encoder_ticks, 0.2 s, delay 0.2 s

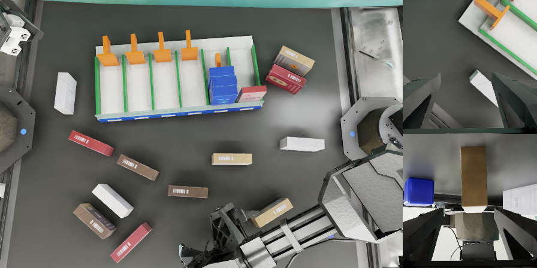R joints 31 48 -24 3 116 2, -204 -152 64, 37 -68 -63, 87 49 -1, 44. L joints 44 -43 47 -1 60 2, 161 299 215, 31 -32 -90, -73 -69 0, 42. Camera -137 -3 677, 21 -3 -98, 1 -100 4
2403,2591,1780,2077,3367,2076,44,2554,1564,2577,2035,2725,2070,42

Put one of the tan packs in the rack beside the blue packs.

2399,2616,1817,2077,3312,2072,43,2554,1564,2576,2035,2725,2070,43
